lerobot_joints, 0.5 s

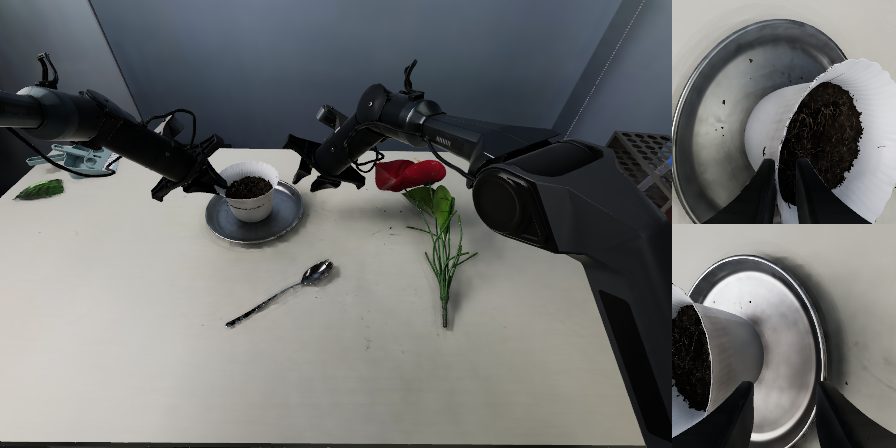R joints 36 142 -121 34 48 13, 499 47 88, 26 55 -79, 3 -82 -57, 32. L joints 13 123 -86 -48 48 16, 485 215 86, 34 -51 -79, 21 -78 59, 11. Camera -12 -2 487, 70 -1 -71, 0 -100 2
{"right_j1.pos": 35.9, "right_j2.pos": 141.8, "right_j3.pos": -120.8, "right_j4.pos": 33.9, "right_j5.pos": 47.8, "right_j6.pos": 12.7, "right_grip.pos": 32, "left_j1.pos": 12.6, "left_j2.pos": 123.4, "left_j3.pos": -86.0, "left_j4.pos": -48.0, "left_j5.pos": 47.7, "left_j6.pos": 15.5, "left_grip.pos": 11}

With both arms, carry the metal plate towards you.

{"right_j1.pos": 35.9, "right_j2.pos": 141.8, "right_j3.pos": -120.8, "right_j4.pos": 33.9, "right_j5.pos": 47.8, "right_j6.pos": 12.7, "right_grip.pos": 32, "left_j1.pos": 12.8, "left_j2.pos": 123.9, "left_j3.pos": -86.2, "left_j4.pos": -47.3, "left_j5.pos": 48.7, "left_j6.pos": 15.2, "left_grip.pos": 28}
